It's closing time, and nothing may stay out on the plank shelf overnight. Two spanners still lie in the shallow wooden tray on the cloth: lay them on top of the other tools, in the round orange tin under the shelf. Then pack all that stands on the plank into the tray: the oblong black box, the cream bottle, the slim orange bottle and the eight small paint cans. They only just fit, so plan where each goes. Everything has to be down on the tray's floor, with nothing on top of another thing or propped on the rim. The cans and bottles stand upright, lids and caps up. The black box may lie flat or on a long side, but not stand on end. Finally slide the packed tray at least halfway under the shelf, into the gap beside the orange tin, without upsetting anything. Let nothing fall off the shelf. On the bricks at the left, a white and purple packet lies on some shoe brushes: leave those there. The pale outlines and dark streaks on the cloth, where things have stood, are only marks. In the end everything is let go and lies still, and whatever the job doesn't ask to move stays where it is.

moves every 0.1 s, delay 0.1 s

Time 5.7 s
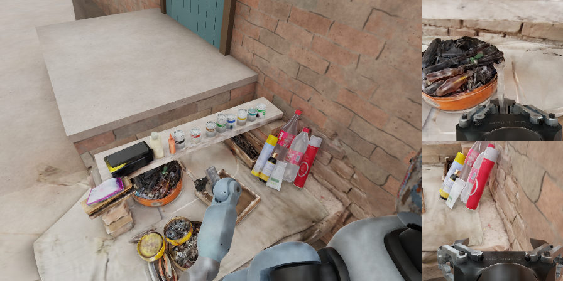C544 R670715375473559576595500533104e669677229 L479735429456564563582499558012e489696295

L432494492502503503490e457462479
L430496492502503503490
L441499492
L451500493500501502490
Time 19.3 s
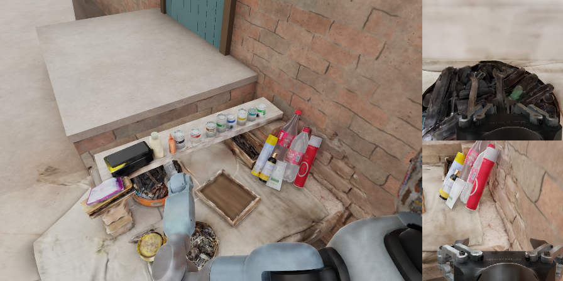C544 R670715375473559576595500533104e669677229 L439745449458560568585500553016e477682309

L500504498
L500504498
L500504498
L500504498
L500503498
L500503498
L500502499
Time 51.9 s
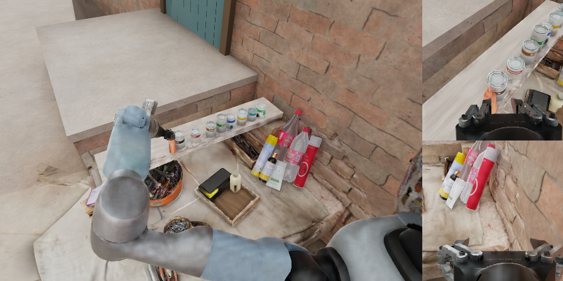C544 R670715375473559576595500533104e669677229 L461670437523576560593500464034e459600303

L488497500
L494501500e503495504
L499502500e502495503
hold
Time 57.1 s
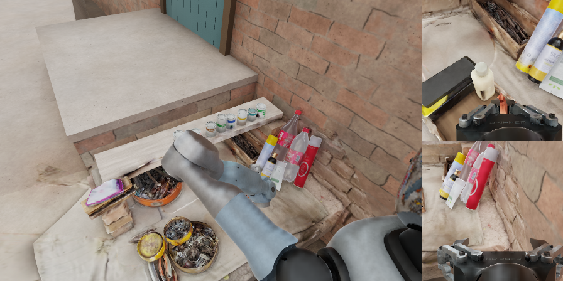C544 R670715375473559576595500533104e669677229 L544733422500578563600498502010e484610353

L500498502
L500498501
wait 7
L499506514
L497512527500499500490
L495515533
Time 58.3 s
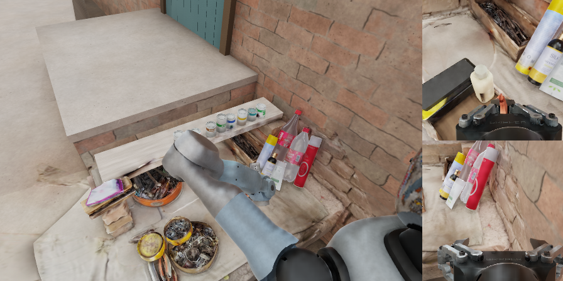C544 R670715375473559576595500533104e669677229 L544734426501577563600498502010e485611354

L495515530
L496511519
L498513510
L500517505
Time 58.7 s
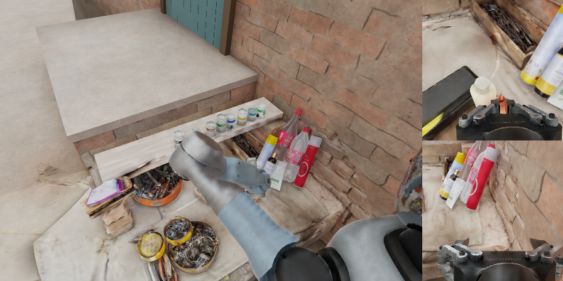C544 R670715375473559576595500533104e669677229 L542738435500577564600498503010e488614357

L500515503
L501512503
L502511503
L503511502
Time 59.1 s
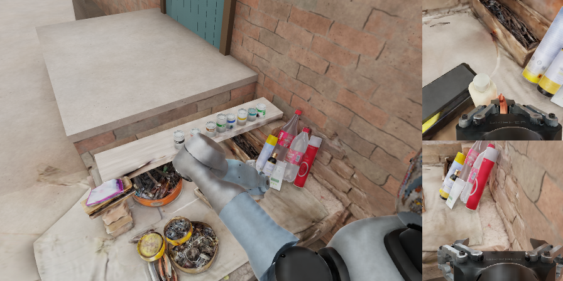C544 R670715375473559576595500533104e669677229 L542743437500577563600498503010e489618359

L502509502
L502505501
L502505501
L502506501
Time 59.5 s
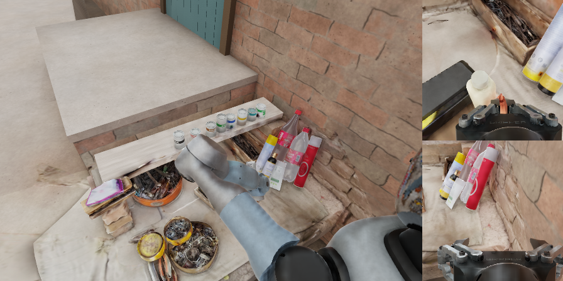C544 R670715375473559576595500533104e669677229 L543746437499577563600498503010e491620360

L503508501e501510501
L502507501e500510501
L500506500
L499503500
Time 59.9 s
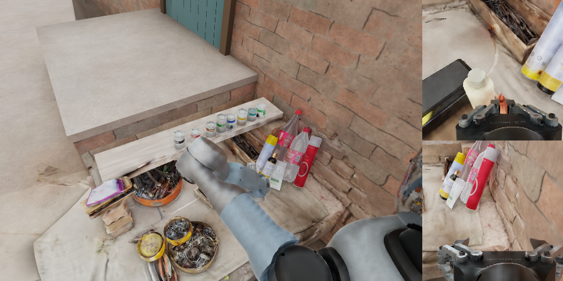C544 R670715375473559576595500533104e669677229 L544748437500577563600498503011e491622360

hold
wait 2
L500501500501500500514
L500501500501500500507
L500501499500500501505
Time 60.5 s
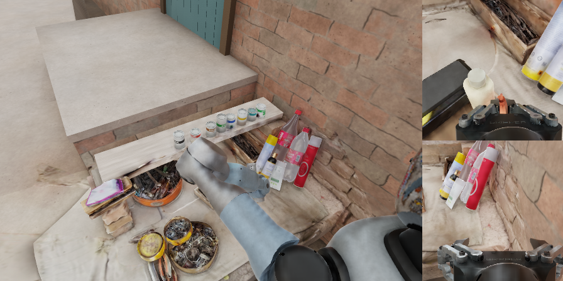C544 R670715375473559576595500533104e669677229 L544748438500577564600498503015e491623360

hold
hold
hold
L500494495
L500488490
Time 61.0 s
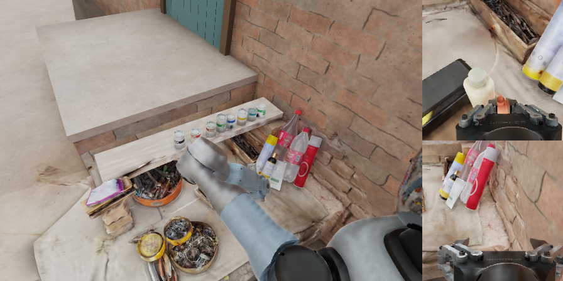C544 R670715375473559576595500533104e669677229 L544748437499577564600498503018e491622360

L497474485
L493465482
L480454491500501500512
L469449500500502500512
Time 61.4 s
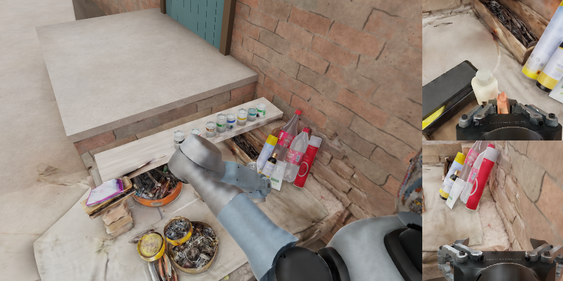C544 R670715375473559576595500533104e669677229 L541738431499577563600499503019e485615354

L460444508502501500520e464471455
L460445508502501500514e467477452
L459446508501501500520
L459446510501501500513
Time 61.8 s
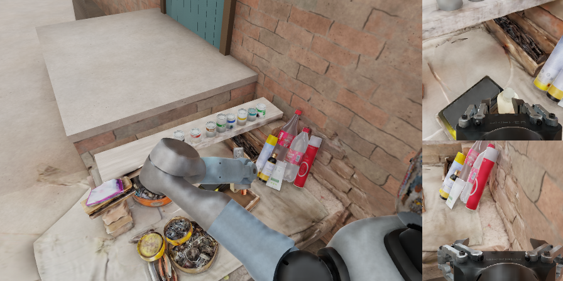C544 R670715375473559576595500533104e669677229 L525718433500578563600499500040e472604338

L455449511502500500519
L451451512502500501513
L448454511502500501510
L447454512e486501463
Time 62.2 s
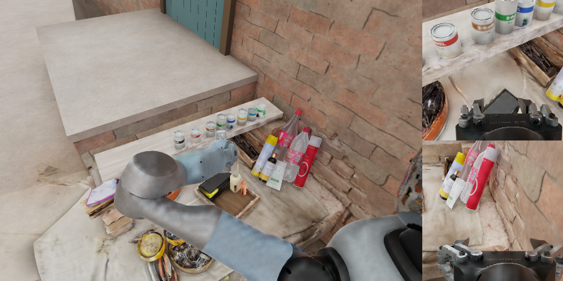C544 R670715375473559576595500533104e669677229 L511702435501578563600500498059e465599323

L444458512501500500500
L443459513
L439461513502499501500
L439463512
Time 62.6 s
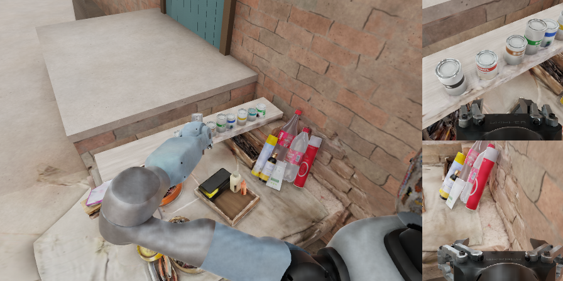C544 R670715375473559576595500533104e669677229 L490686439502578563600500496063e460600310

L447470510501500500500e504485494
L456475509e507479499
L468482506
L478488503
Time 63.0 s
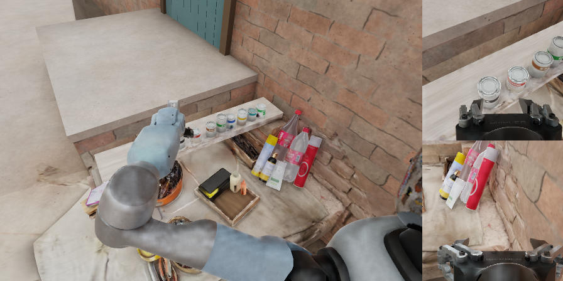C544 R670715375473559576595500533104e669677229 L470674443503577564600500495063e461595307

L491495501
L496497501e504490501
L499498501e504490502
L499497501
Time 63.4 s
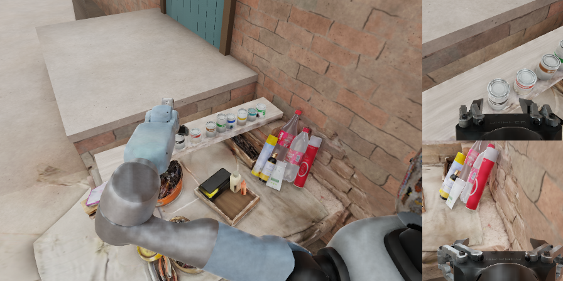C544 R670715375473559576595500533104e669677229 L466673443502577564600501496063e462593307

L499498501
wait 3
L500504504
L500509508
L500519513
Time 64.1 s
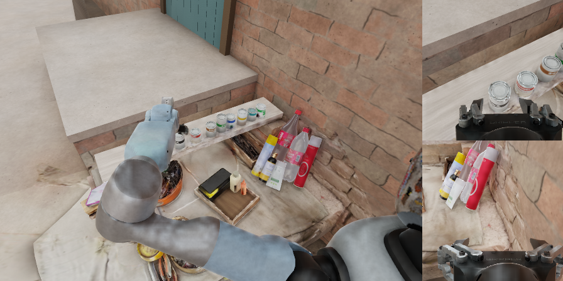C544 R670715375473559576595500533104e669677229 L466673445502576564600501496063e463592309

L500524518e515488530
L500525518e516488531
L496523514
L496519509
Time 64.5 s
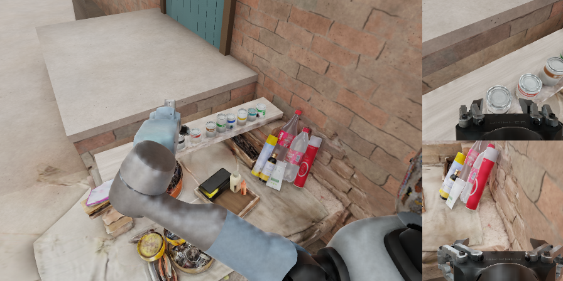C544 R670715375473559576595500533104e669677229 L467679451503576565600500496063e467589318

L499513508
L501507506e508495511
L501505504e508493509
L499504500500500501474
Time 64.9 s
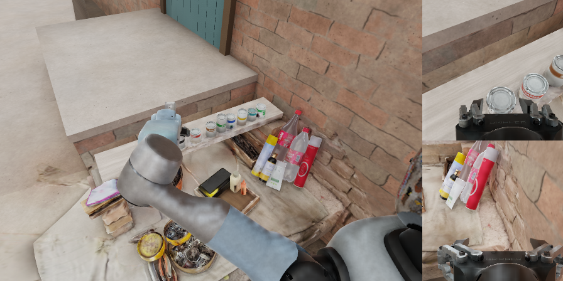C544 R670715375473559576595500533104e669677229 L466685455502576564600500496063e469589324

L499501500500500501474
L500502499500500500480
L500501499500500500488
L500501499500500500488
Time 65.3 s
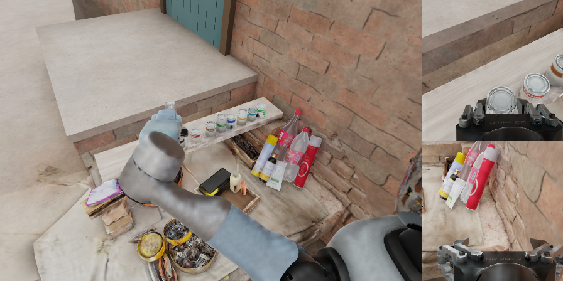C544 R670715375473559576595500533104e669677229 L466685455502576565600501496049e470588324

L500501499500500500488
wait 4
L501494496
L501487493
L511479487
L522474482
L543485476e501482477
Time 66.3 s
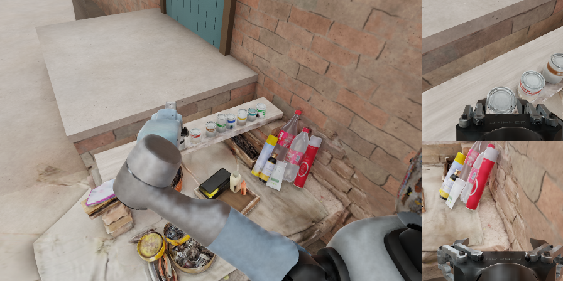C544 R670715375473559576595500533104e669677229 L468681450501577564600502497049e469586319

L556496473500500499490e503483481
L559514471
L555522474500500499490
L548536476
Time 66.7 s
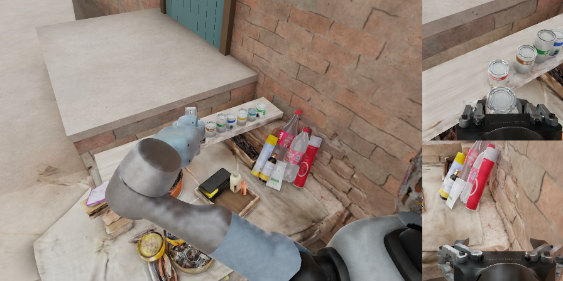C544 R670715375473559576595500533104e669677229 L486682440500577564600501498049e469582313

L545545478500500499490
L541553478499499499490
L541555478
L540555479498500498490e502524531
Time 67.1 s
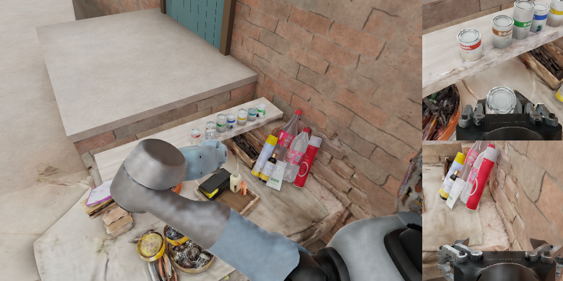C544 R670715375473559576595500533104e669677229 L502699431499576565600500501049e469586319

L538557479e503529534
L537557481499499499490
L536558481
L531550484
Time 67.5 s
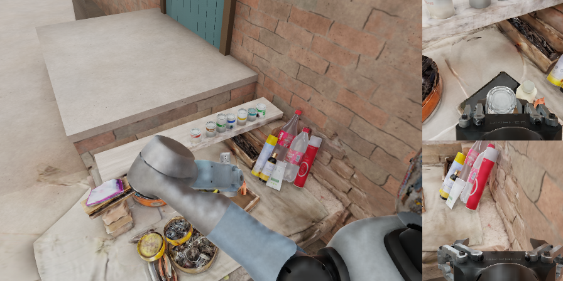C544 R670715375473559576595500533104e669677229 L514718425499577564600499502049e471595331

L523542487499500499490e509530527
L514526494e505523516
L509516497
L505505502
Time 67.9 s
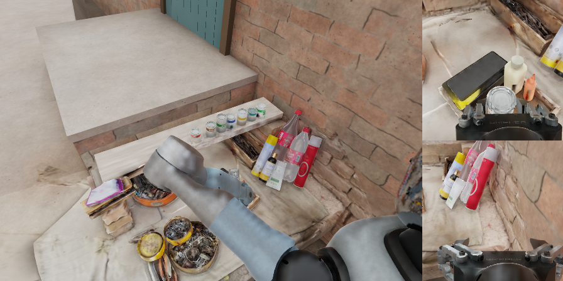C544 R670715375473559576595500533104e669677229 L523735418500578563600498502049e475606343

L502501503
L501499504
L501499504
L501498504
L500498504
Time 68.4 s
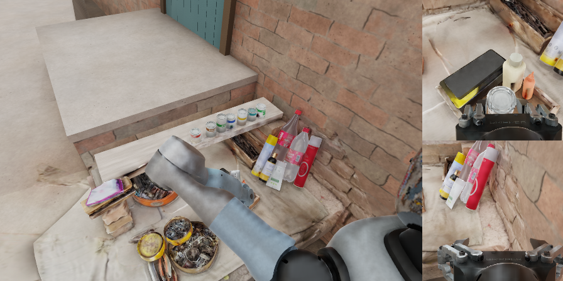C544 R670715375473559576595500533104e669677229 L525737418500578563600498502049e476607344

L501499503
L501499502
hold
hold
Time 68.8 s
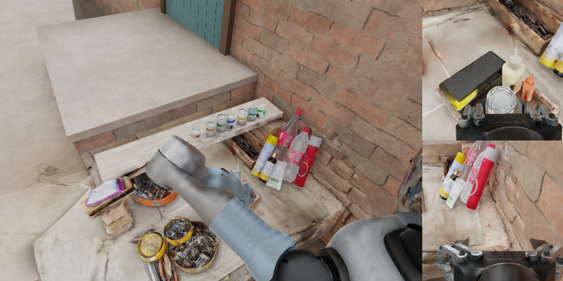C544 R670715375473559576595500533104e669677229 L525737419500577564600498502049e476607345

hold
L499506513
L498511527
L497514534
L496513531
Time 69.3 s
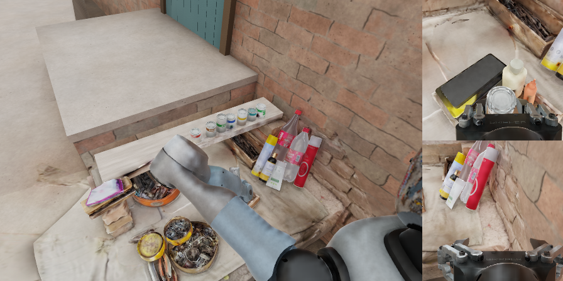C544 R670715375473559576595500533104e669677229 L525739424500577563600498502049e478609347

L497509519
L499512511
L500516506
L500513503
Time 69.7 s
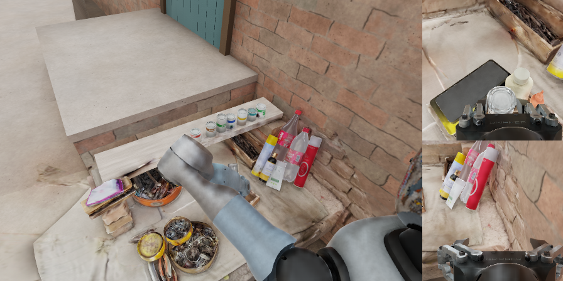C544 R670715375473559576595500533104e669677229 L524743433500577564600498502049e481613351

L500511502
L501510502
L500511501e499510501
L500508501e499509500
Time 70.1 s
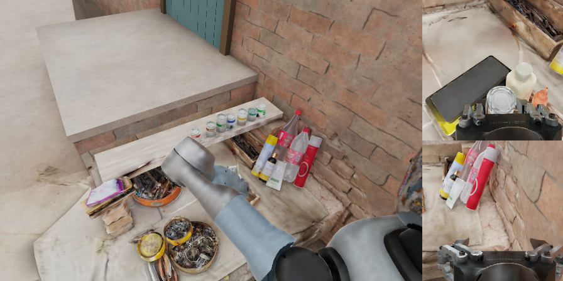C544 R670715375473559576595500533104e669677229 L524748434500577564600498502049e483616353

L499505501
L499504501
L500505501
L501506500
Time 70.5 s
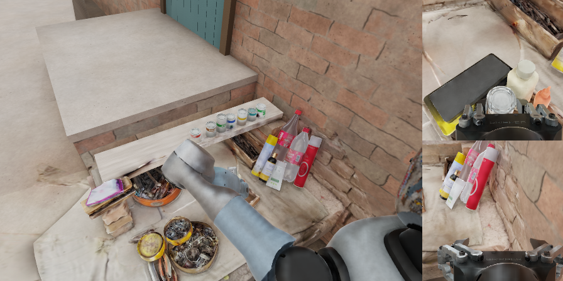C544 R670715375473559576595500533104e669677229 L524751434500577564600498503049e483619354

L501506500
L501504501
L501502501
hold
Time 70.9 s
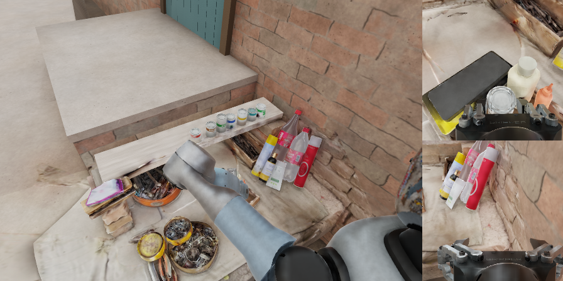C544 R670715375473559576595500533104e669677229 L524753434499577564600499503049e483620354

hold
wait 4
L500500500499500500514
L500500500499500500507
L500499500500500500505
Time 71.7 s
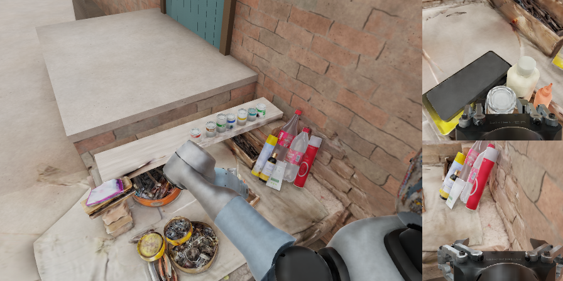C544 R670715375473559576595500533104e669677229 L524753434500577563600498502053e483620354

hold
hold
hold
L500494494
L500488489
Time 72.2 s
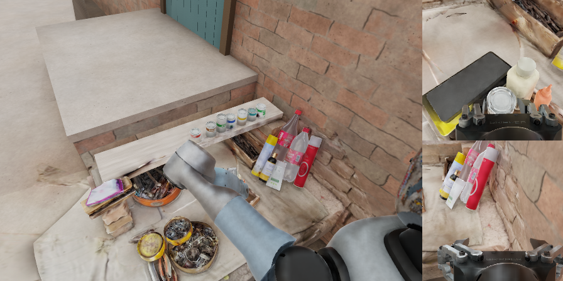C544 R670715375473559576595500533104e669677229 L524752434500577563600498502056e483619354

L497473485
L494462482
L486448496
L480441508500501500500
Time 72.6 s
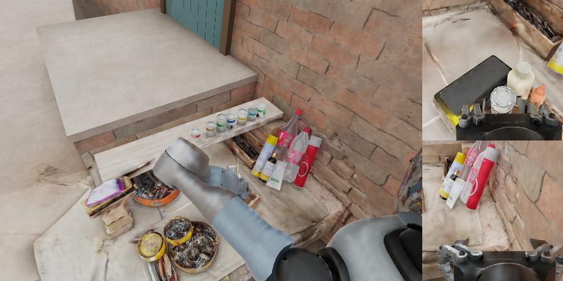C544 R670715375473559576595500533104e669677229 L522741429500578563600499502056e478611347

L475435519502501500504e477471459
L474435519502501500500e479478458
L472437520502501500506
L470437524
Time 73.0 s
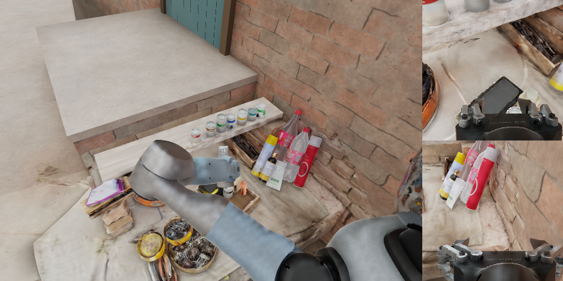C544 R670715375473559576595500533104e669677229 L513717434501578563600499500060e470600332

L464441525502501501500
L461442526
L457445528502500501500
L455447530e499492489
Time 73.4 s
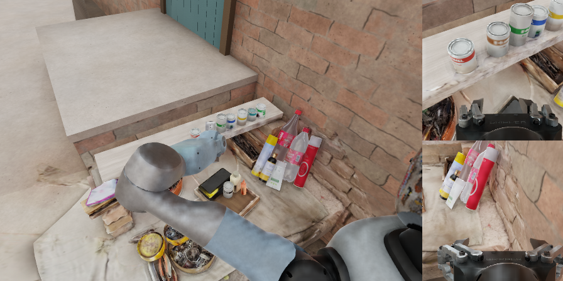C544 R670715375473559576595500533104e669677229 L500695443502578563600500497062e467593322

L459457525501500501500
L465464522
L476476515
L484484511
